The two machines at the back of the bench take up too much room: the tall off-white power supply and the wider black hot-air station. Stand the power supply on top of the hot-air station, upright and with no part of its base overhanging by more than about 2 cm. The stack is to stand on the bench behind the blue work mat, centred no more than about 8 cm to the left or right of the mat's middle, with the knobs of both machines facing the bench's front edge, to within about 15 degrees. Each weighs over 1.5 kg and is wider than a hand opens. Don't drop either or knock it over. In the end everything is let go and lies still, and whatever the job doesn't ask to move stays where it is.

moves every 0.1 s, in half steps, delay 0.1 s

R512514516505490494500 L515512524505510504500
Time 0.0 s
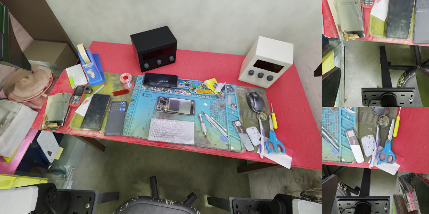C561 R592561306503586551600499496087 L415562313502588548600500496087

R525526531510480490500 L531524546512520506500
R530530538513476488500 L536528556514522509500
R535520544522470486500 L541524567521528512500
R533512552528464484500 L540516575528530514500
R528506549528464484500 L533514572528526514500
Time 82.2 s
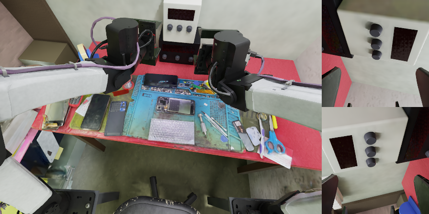C561 R532587361506525597498597475087 L497585367524523594505403522087

R501482484 L497492475
R501478484 L497488475
R501480487 L497486475
R504486492 L499486478
R505498496 L502488486
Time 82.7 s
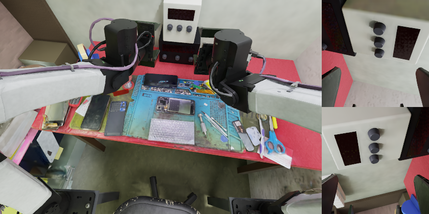C561 R532584359507524597497597476087 L496585365524525594505403524087

R503506500 L502498493
R500506500 L499506498
L497508500
L498506501
hold
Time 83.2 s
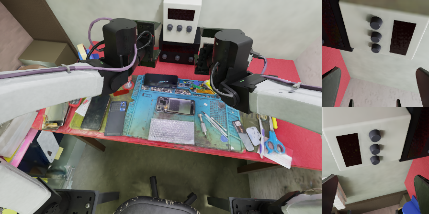C561 R533584358508524597496597476087 L496584364525525594504403524087

hold
hold
hold
hold
hold
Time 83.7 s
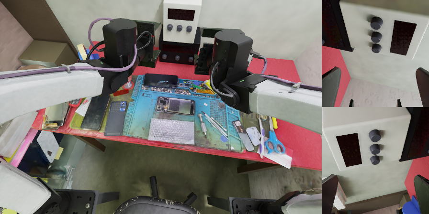C561 R533584358508524597496597476087 L496584364525525594504403524087

hold
hold
hold
hold
hold
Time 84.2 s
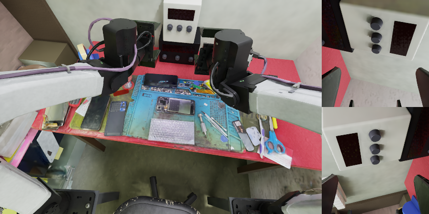C561 R533584358508524597496597476087 L496584364524525594504403524087

hold
hold
hold
hold
hold
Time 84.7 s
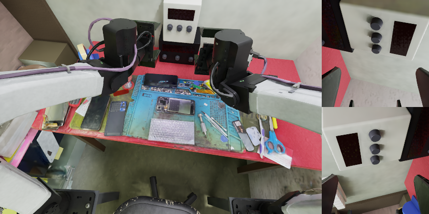C561 R533584358508524597496597476087 L496584364524525594504403524087

done
